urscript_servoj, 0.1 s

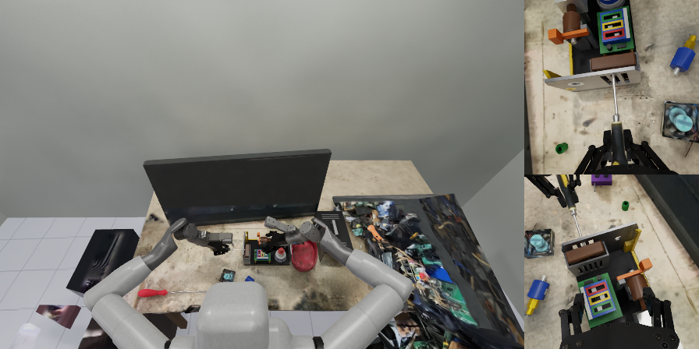R joints 91 57 -100 -101 64 29 35, 448 -76 141, 20 69 -70, 96 -26 1, 72. L joints -76 57 78 -102 -30 32 -59, 435 112 108, 13 -55 -83, -98 3 -17, 15. Camera -82 -40 1149, 70 -2 -72, -2 -100 1
servoj([1.5959, 0.9945, -1.7409, -1.7707, 1.1182, 0.5086, 0.6057]) # right
rq_move(1) # right
servoj([-1.3304, 0.9971, 1.3674, -1.7819, -0.5289, 0.5505, -1.0233]) # left
rq_move(202) # left

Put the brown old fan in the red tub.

servoj([1.5994, 0.8967, -1.7493, -1.7079, 1.0871, 0.4807, 0.6769]) # right
rq_move(0) # right
rq_move(255) # left
